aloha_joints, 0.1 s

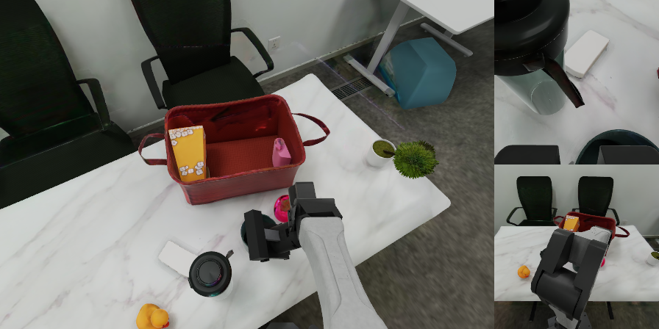R joints -49 89 63 -68 -44 -99, 232 -132 99, 49 50 -71, 74 -67 4, 5. Camera 158 5 775, 33 -39 -86, -76 -65 0
[-0.849, 1.556, 1.097, -1.187, -0.774, -1.734, 0.06]

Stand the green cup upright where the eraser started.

[-0.845, 1.550, 1.077, -1.165, -0.793, -1.743, 0.00]
